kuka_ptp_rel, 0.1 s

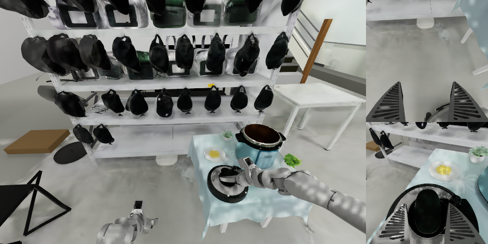R joints -36 -52 -40 -87 48 -26 7, 606 -231 80, 62 34 -71, 48 -88 -1, 96. L joints 68 0 1 -101 1 54 1, 428 231 -47, 49 1 -87, -1 -100 -2, 119. Base. Camera 52 24 808, 84 1 -54, 0 -100 -2

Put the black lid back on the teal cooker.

R: GRIP(95.0)
